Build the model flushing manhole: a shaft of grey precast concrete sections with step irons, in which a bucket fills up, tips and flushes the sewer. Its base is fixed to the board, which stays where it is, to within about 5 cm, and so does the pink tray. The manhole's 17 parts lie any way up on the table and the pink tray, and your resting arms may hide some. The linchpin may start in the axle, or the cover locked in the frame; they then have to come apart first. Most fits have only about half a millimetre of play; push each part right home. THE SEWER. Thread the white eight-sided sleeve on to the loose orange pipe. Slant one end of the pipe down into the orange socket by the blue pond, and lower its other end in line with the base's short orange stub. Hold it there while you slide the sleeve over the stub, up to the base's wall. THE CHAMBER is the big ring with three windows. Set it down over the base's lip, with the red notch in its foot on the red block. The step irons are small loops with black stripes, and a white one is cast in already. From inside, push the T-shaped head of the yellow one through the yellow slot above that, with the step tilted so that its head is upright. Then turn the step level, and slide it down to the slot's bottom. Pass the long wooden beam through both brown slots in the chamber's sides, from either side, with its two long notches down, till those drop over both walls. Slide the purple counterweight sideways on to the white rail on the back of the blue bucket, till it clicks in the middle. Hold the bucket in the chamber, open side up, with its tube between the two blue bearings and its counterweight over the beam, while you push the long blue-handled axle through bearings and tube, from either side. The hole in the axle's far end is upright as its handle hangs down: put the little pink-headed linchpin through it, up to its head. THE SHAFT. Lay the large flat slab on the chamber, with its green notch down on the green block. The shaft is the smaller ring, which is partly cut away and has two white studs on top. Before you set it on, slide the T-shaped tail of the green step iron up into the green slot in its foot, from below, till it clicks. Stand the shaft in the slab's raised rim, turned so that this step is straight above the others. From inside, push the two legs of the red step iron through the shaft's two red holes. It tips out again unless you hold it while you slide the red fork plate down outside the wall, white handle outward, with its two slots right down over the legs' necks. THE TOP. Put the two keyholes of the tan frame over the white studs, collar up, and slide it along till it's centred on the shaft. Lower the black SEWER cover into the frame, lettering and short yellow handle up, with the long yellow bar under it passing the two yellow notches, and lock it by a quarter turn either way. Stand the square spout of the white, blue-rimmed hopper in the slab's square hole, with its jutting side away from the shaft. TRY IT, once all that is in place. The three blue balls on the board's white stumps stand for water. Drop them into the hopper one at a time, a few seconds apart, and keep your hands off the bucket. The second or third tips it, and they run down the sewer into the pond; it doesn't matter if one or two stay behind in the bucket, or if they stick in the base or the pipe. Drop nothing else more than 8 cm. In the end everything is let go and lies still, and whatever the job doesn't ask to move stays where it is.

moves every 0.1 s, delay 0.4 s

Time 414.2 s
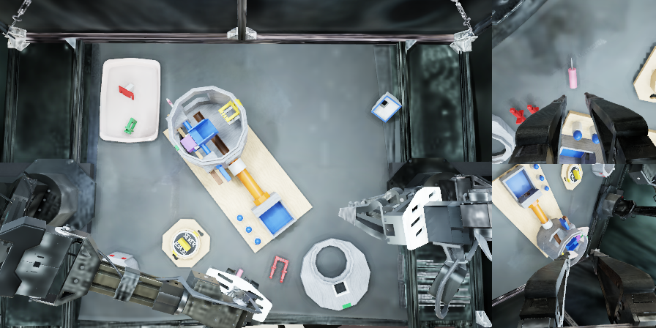C584 R541627245431572496430432477024 L501701201500600500412500548021

L501500498
hold
L500502499
L500502500
hold
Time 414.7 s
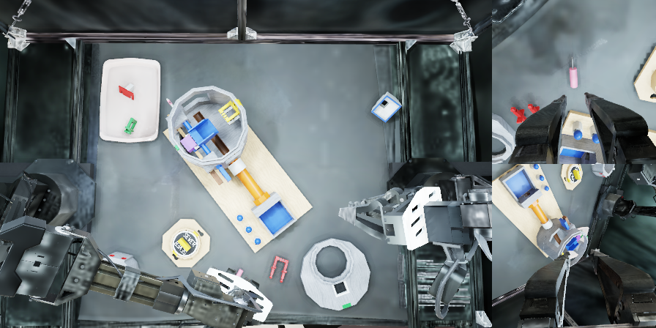C584 R541627245431572496430432477024 L501700201500600500412500548021

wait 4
L499502499
hold
L499508501500499501500
L500513502500498500500
L499517502
L498518502
L497518503
L496516503501498501500
L496511503
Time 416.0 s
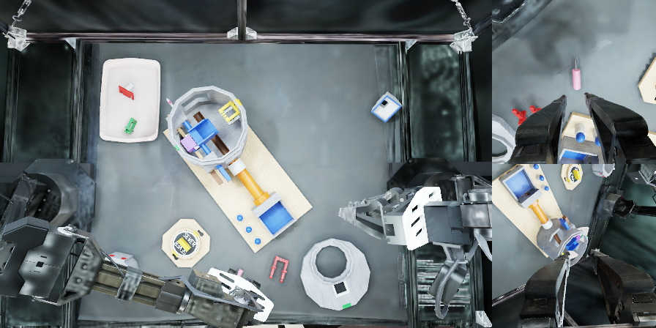C584 R541627245431572496430432477024 L502703201502600499412502548021

L497509503
L496511503
L496512503
L496513503
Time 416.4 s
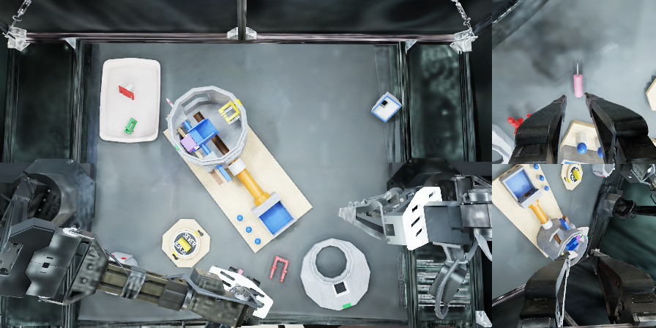C584 R541627245431572496430432477024 L502707201502600499412502547021

L497510503
L497507503
L496504503
L496504503
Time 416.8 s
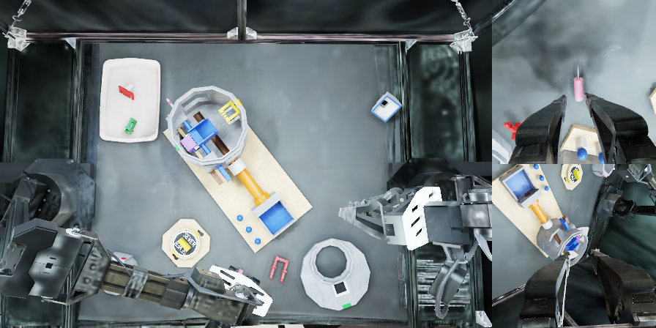C584 R541627245431572496430432477024 L502709201502600499412502547021

L497503503
L497502502
L498502501
hold
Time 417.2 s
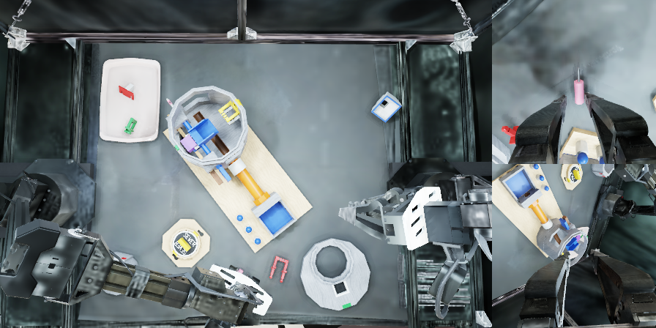C584 R541627245431572496430432477024 L502711201501600500412502547021

hold
hold
hold
L500499500500500500479
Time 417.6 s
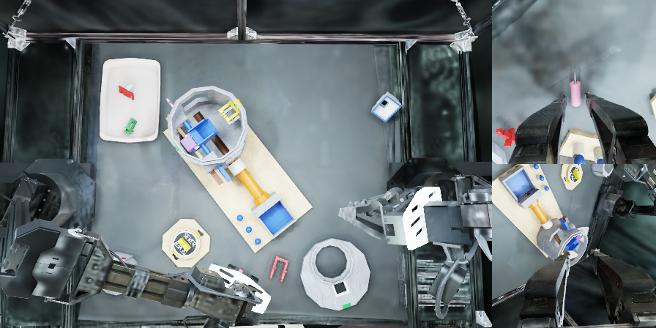C584 R541627245431572496430432477024 L501711201501600500411501546021

L500499500500500500479
L500500500500500500491
L500499500500500500491
L500499500500500500491
hold
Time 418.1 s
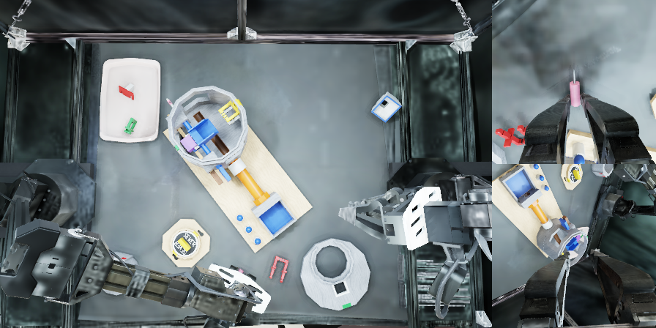C584 R541627245431572496430432477024 L501711201501600500411501546010

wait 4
L501497500
L501492500
L504480497498502499491
L509466494496505497491
L523447481488515491491
L534436472482523486491
L539429468480527481491
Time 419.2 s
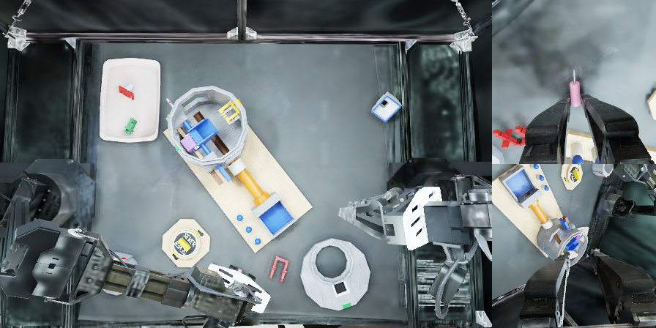C584 R541627245431572496430432477024 L500710201499600500412499547010

L539425468480528478491
L536422470482528476491
L533419473483527474491
L524435501484508485491
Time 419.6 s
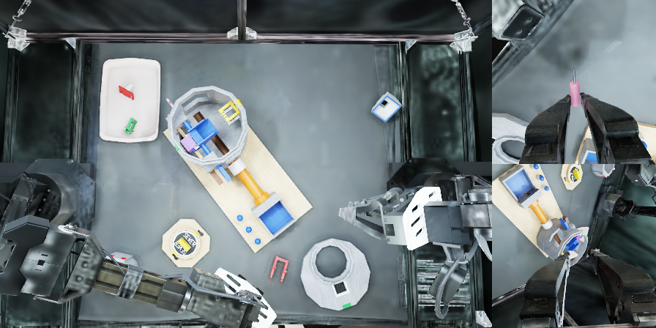C584 R541627245431572496430432477024 L508694193508598484427517567010

L516450527485491498491
L506472549487476511491
L499486559488467519491
L490495558489464522491
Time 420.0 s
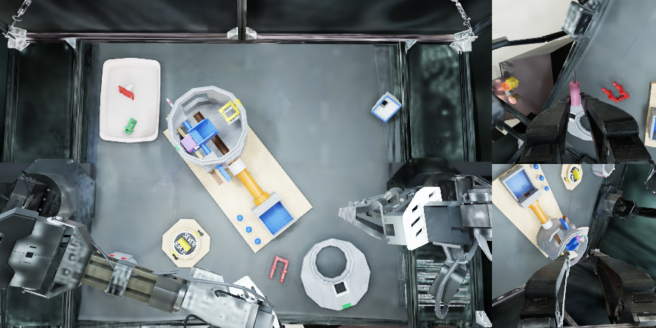C584 R541627245431572496430432477024 L518672185522589460457546578010

L486499557490464524491
L482498554490465524491
L480497553490465524491
L478495550490465524491
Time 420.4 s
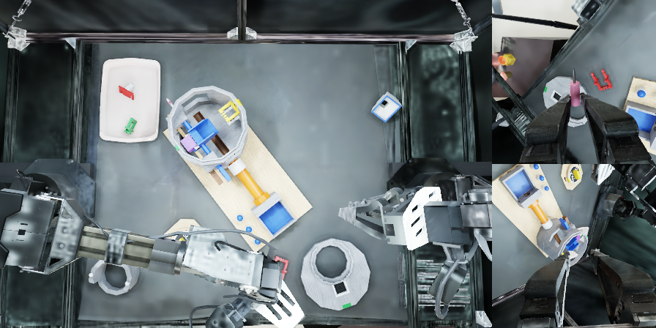C584 R541627245431572496430432477024 L518668204519588456424542550010

L476495548490465524491
L474494545490465525491
L473494543490465525491
L472492541490465525491
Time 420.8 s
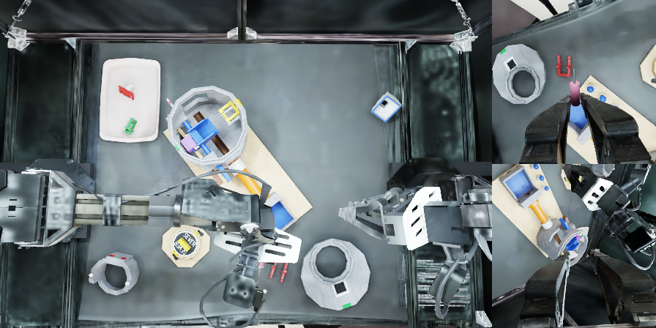C584 R541627245431572496430432477024 L511670223512588453401516506010

L471492539490465524491
L470490536489466525491
L469489535489466525491
L480491521493479515491
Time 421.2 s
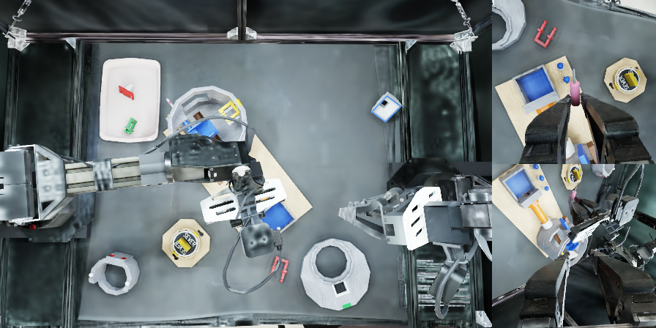C584 R541627245431572496430432477024 L501670239505585447410481461009

L491493508496492505491
L499494499
L500495497
L501496497
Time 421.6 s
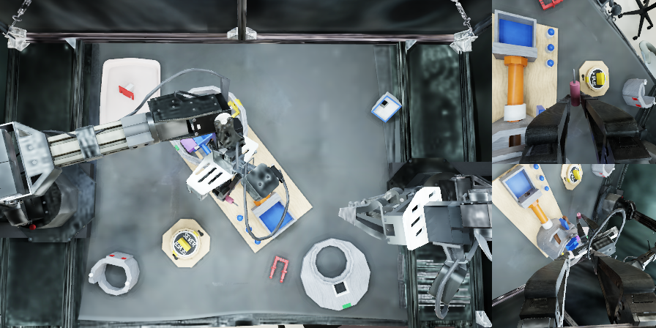C584 R541627245431572496430432477024 L491668252503580440442452434009

L501496497
L501496498
L501497499
hold
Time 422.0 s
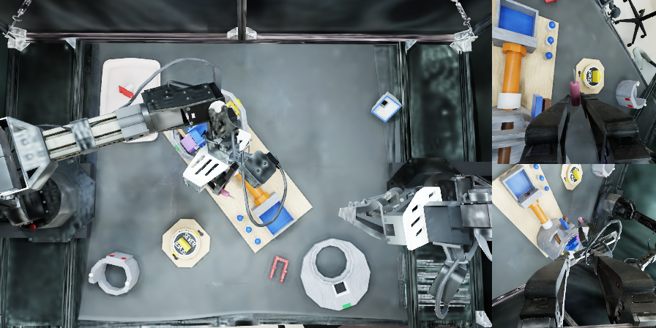C584 R541627245431572496430432477024 L490668252503579439443451434009

hold
hold
L489496510497488510491
L477493521493476521491
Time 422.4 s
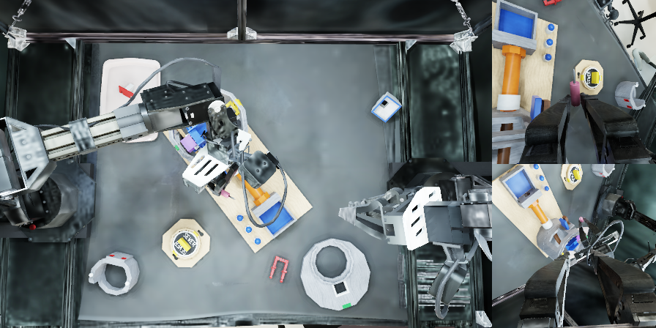C584 R541627245431572496430432477024 L490667252503579438442451435009

R490501502494505499500 L467491530490468527491
R479502504489510498500 L465492534489466529491
R461503513479519498500 L464490530488467529491
R448505519472525498500 L464489525487469529491
R441507530467530499500 L464488522486470530491
R439508535466531500500 L464487521485470530491
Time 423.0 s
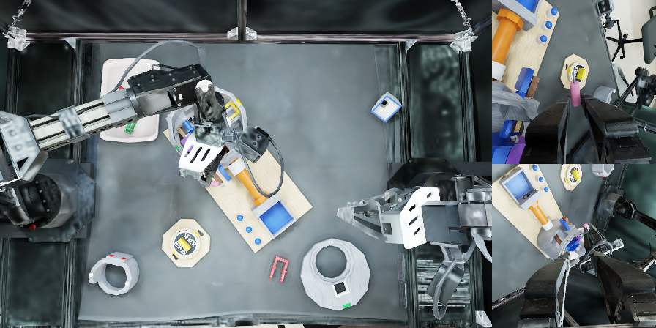C584 R538627245432573495428432484024 L481664259503573431484433428009

R441512543466531501500 L464486520484471531491
R444514548467531501500 L464485519483471531491
R451520553469530502500 L464485518482472531491
R456524556471530503500 L464484516482473531491
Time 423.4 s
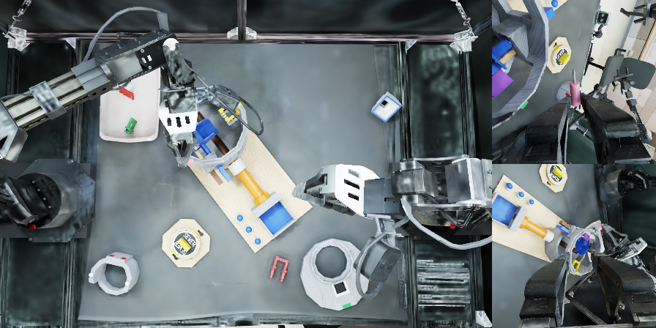C584 R518631254432573492429438535024 L469659267507562422537426444009

R463527558473529504500 L467487514480475532491
R468529560474529505500 L471489512478476533491
R475530562476529505500 L480496509476479533491
R480531564477529505500 L486502508476481533491
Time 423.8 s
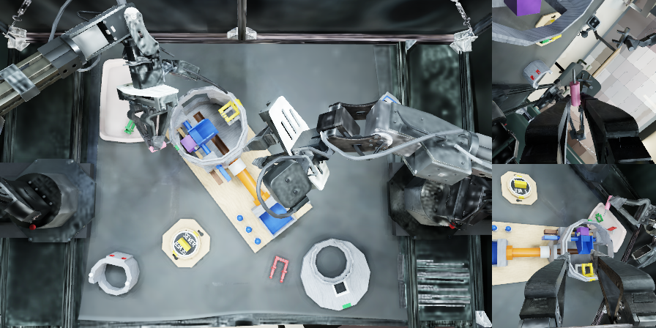C584 R500641272430570492452461578024 L457652273514549414578441480009

R487531565479529506500 L490506507474483534491
R492531566480528506500 L491509508472484535491
R497529562482527505500 L501515520473483525491
R500526558484525505500 L511521531475481515491
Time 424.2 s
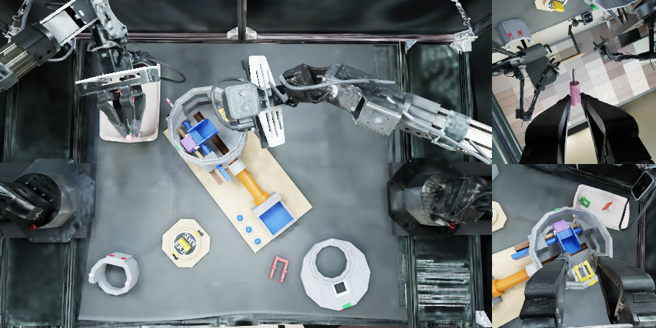C584 R490655293426567497486488598024 L449648276523534409596477515009

R502519546488520505500 L522530545482478500491
R503512537491516505500 L529537554489476488491
R502500521495509504500 L527541552495477485491
R501492509499504503500 L522542545498480487491
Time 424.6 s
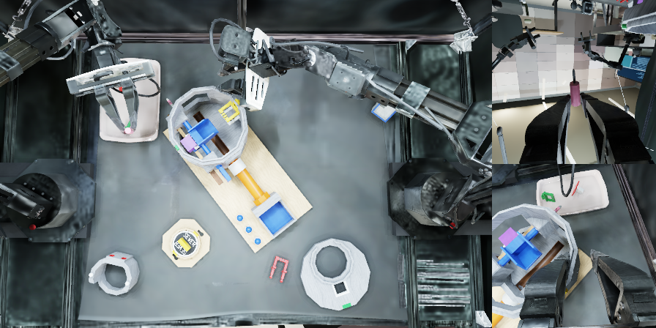C584 R488671315425565507520512597024 L450651281534514407592515536009

R499486503501501503500 L512534529498487493491
R499487501 L504526516498494497491
R499487500 L500516507498498499491
R499487501 L499510504
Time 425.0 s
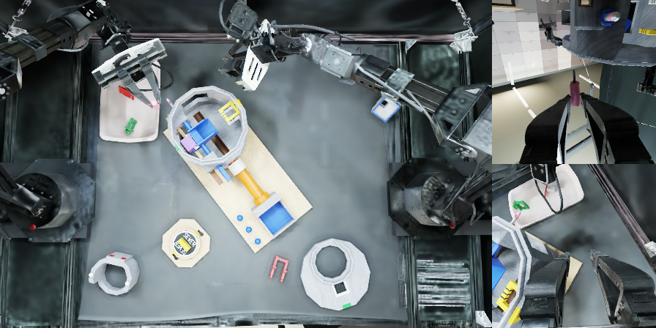C584 R489677324425565512533521592024 L460664298559500419581504558009

R499488500 L498506503
R500489500 L498506502
R500489500 L497505503
R500491500 L498505502
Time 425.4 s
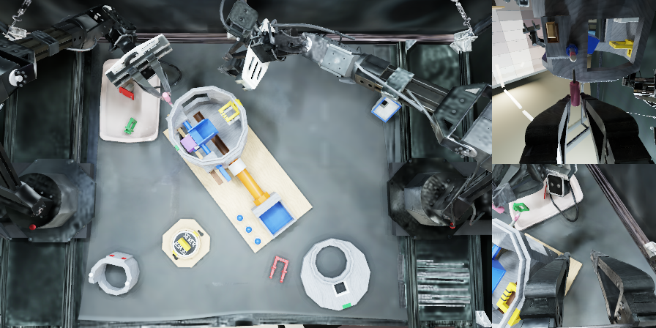C584 R489677324424564512533521592024 L461669301562498422578502562009

R500496500 L498504502
R500498500 L498502501
hold
hold
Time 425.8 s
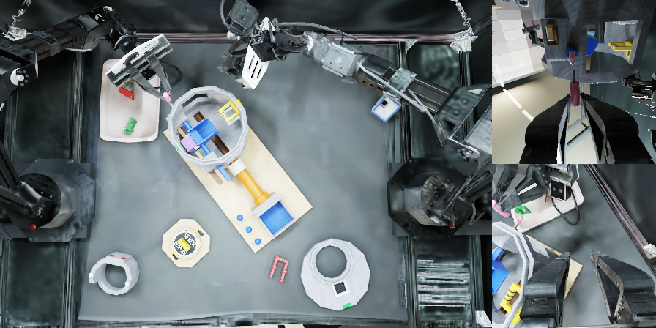C584 R489674324424563513533521592024 L461670302563497422578503563009

hold
hold
hold
L500502500500500502491
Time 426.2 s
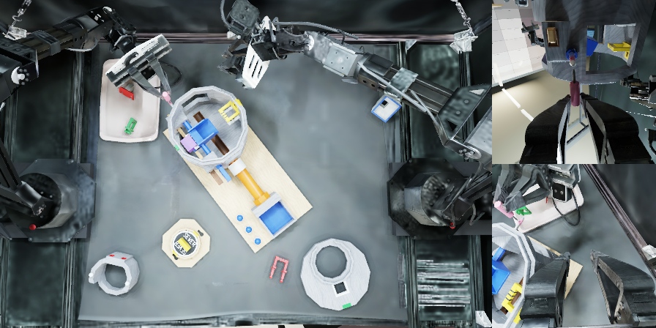C584 R489674324423563513533521592024 L461670302563497422578503563009

L500502500
hold
hold
hold
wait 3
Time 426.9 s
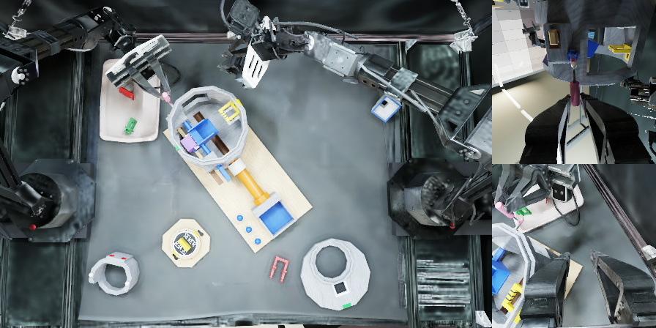C584 R489674324423563513533521592024 L461671302563498422578504563009

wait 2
L500501500500500502491
L500502501
L500503500
L500502500
L501502500
L500503500
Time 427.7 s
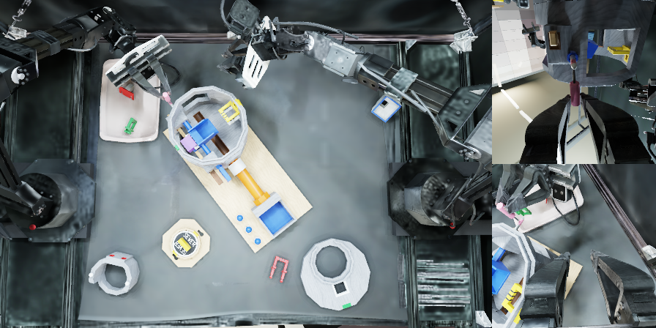C584 R489674324423563513533521592024 L461671302563499422578505563009

L500503500
L500503500
L500503500
L500503500
L500503500
L500503500
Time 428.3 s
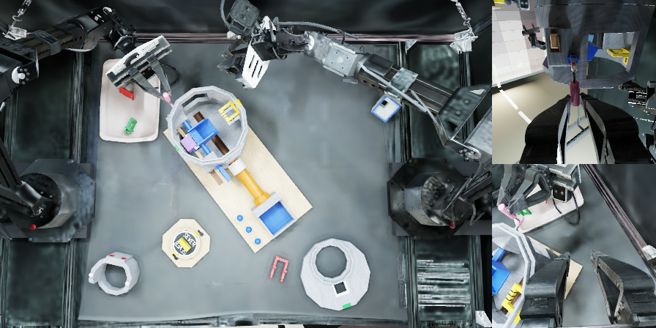C584 R489674324423563513533521592024 L461672302563499422578506563009

L500503500
L500502500
hold
hold
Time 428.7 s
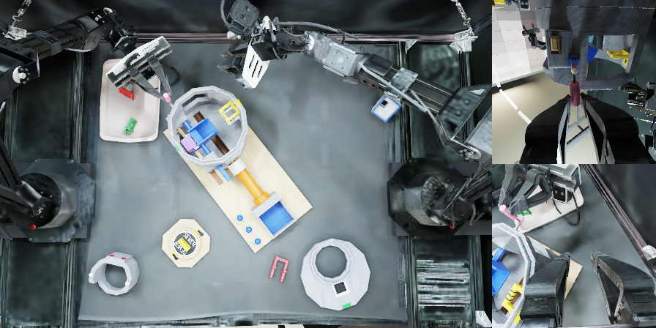C584 R489674324423563513533521592024 L461672302563499422578506563009

hold
hold
hold
hold
L500502500
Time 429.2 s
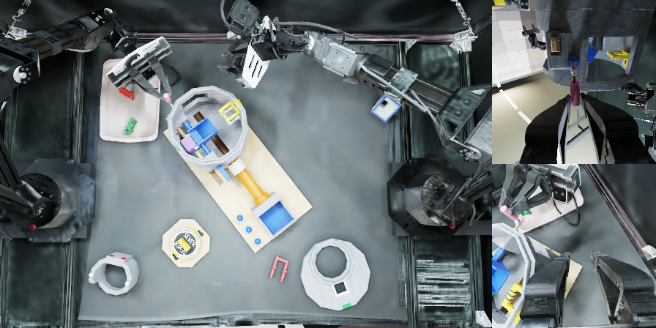C584 R489674324423563513533521592024 L461673302563499422578506563009

L500504500
L500505499
L500504499500499500491
L500505499
L500505500
L499506499
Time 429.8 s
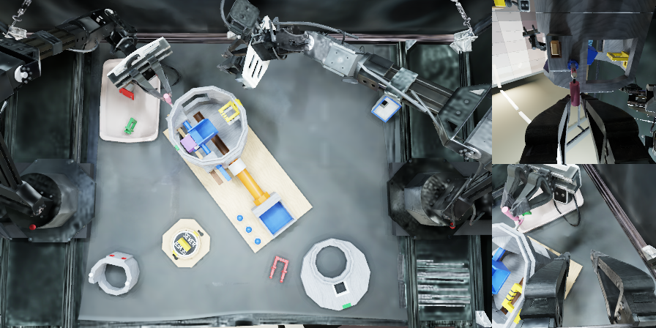C584 R489674324423563513533521592024 L461674302563499422578505563009

L499505499
L499503499
L499502500
hold
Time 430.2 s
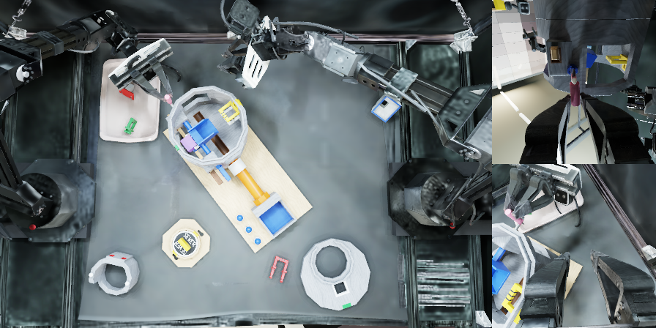C584 R489674324423563513533521592024 L461676302563500422578505563009

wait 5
L499501499499499501516
L499501499500499501516
L500500500500500500512
L501498499
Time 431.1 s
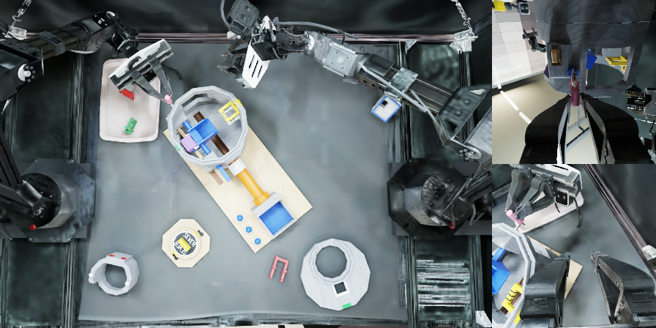C584 R489674324423563513533521592024 L461676302563499423577505563009

L501497498
L501497499
L502498499
L501498500
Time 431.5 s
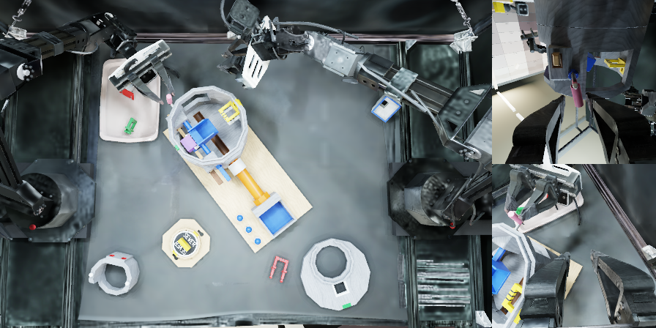C584 R489674324423563513533521592024 L460677302564499423576506564024

L501499500
L501499500
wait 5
R497492493506495500500
R494484484512490500500
R490471471521482501500
R488462460529476502500
R489458454533474502500
R490458451534474502500
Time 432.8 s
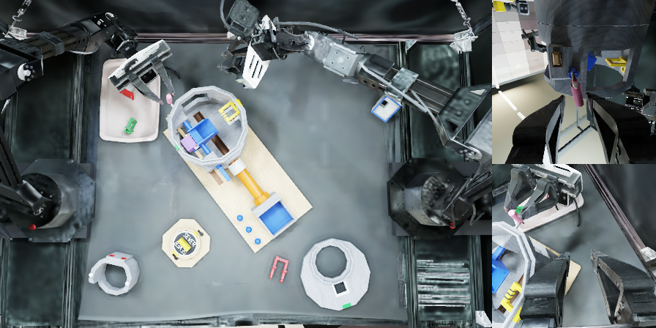C584 R488672323423562513528514595024 L460677302564499423577506564024

R493458450535474503500
R496459450536474504500
R499460450536476504500
R501461450535477504500
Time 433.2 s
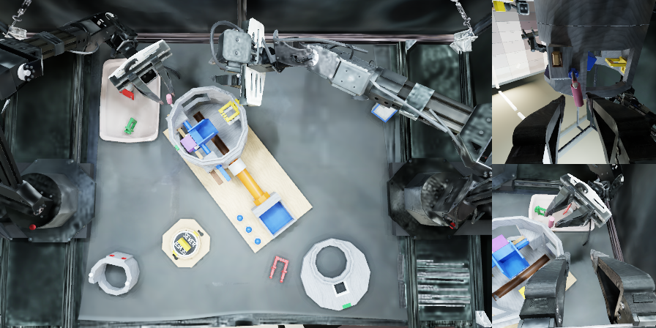C584 R483655309416554511496474596024 L460677302564499423577506564024

R504466444535476504500
R506472441536476504500
R508491433531475501500
R509509427527475496500
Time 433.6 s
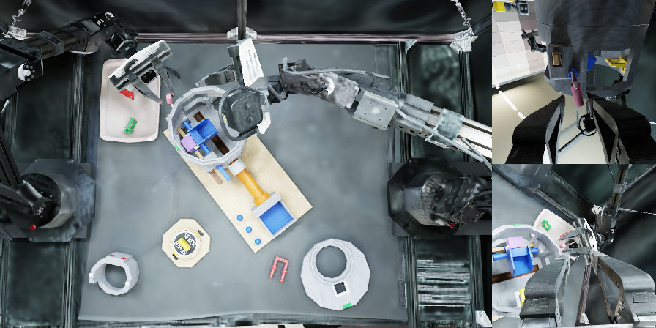C584 R482636289410543505469427560024 L460677302564499423577506564024

R512529426520476492500
R514541429516478489500
R518549432514479487500
R522551434514479487500
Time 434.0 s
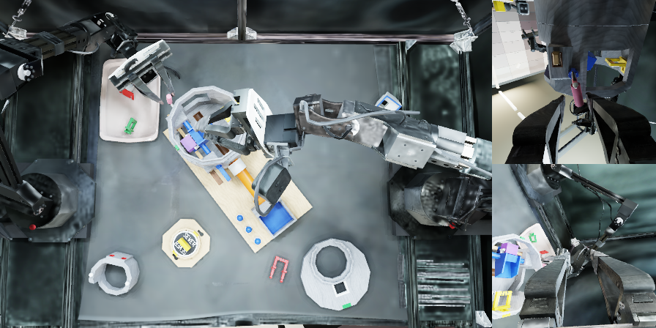C584 R484629269408540494460410519024 L460677302564499423577506564024

R527553436514479487500
R532554438514478487500
R537554442516478487500
R541554444517477487500
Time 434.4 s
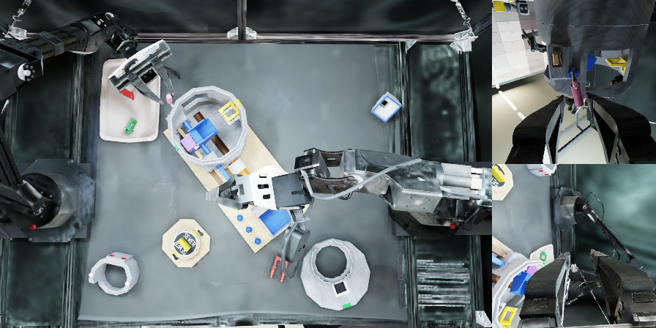C584 R491640244417552479450414488024 L460677302564499423577506564024

R546553449517476488500
R550554452518476488500
R555553458519475489500
R559554461521473489500
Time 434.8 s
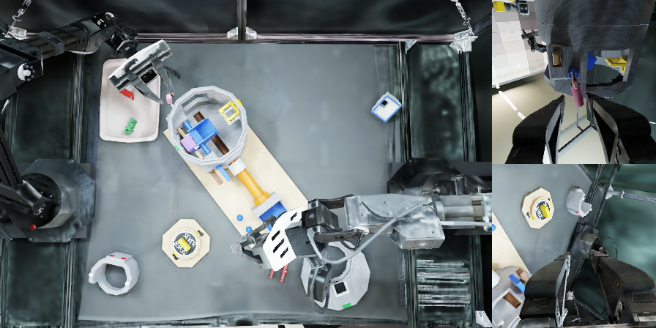C584 R503655223431566469448426457024 L460677302564499423577506564024

R563554467522471491500
R566554472523470491500
R570553481525468493500
R572552487527467494500
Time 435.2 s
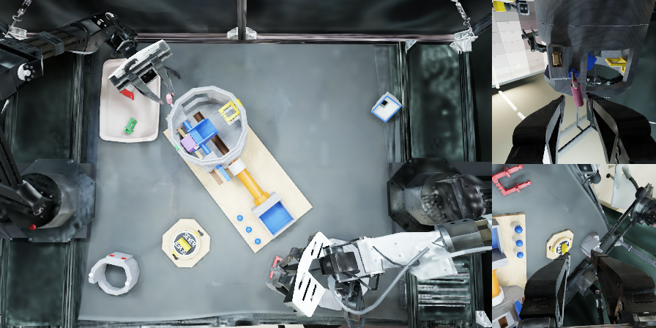C584 R521669206449579467461444427024 L460677302564499423577506564024

R570551496528466495500
R568552503528464496500
R551549509524471497500
R536545510519478498500
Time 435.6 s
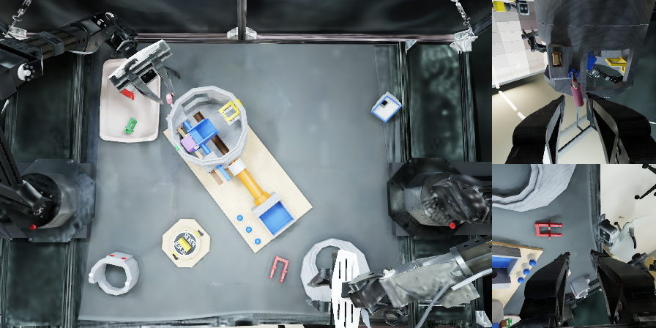C584 R544683197465590474492469405024 L460677302564499423577506564024

R520533510512489498500
R512523509508495497500
R507516509505499497500
R506514508505500497500
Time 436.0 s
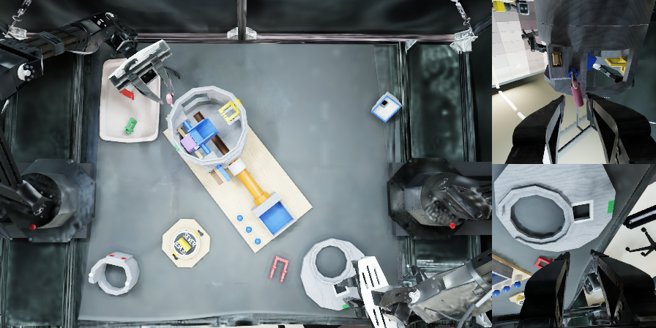C584 R562696197473595486530495405024 L460677302564499423577506564024

R507515508505500497500
R506514508505500497500
R505511506503500497500
R503506504
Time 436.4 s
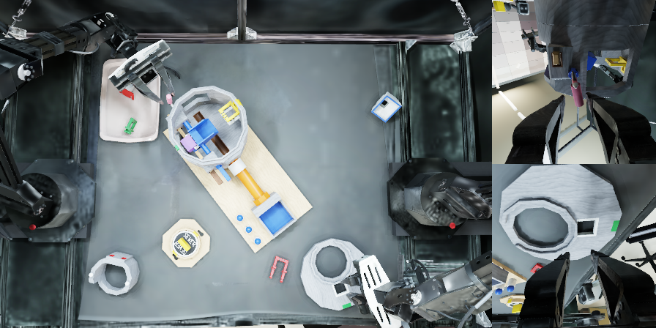C584 R562698197473595488532497405024 L460677302564499423577506564024

R502503502
R501502501
hold
hold
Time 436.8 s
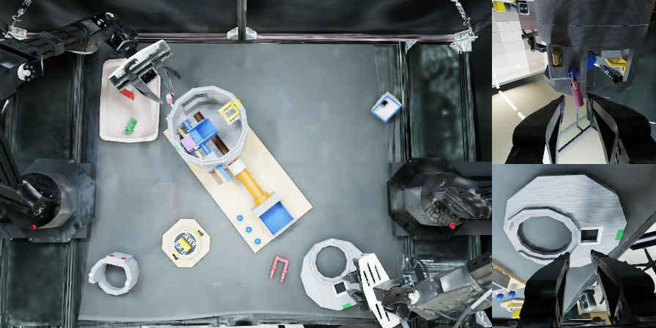C584 R564701198475596490532499405024 L460677302564499423577506564024

hold
hold
R498505500
R497511500
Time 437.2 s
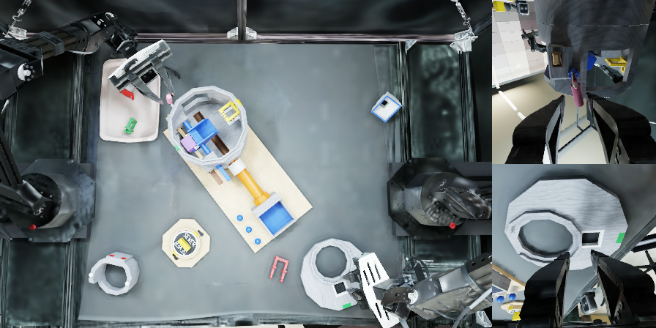C584 R564701199475596491532499405024 L460677302564499423577505564024

R495514499
R495514500
R495512500
R496510500
R496506500
R497506501
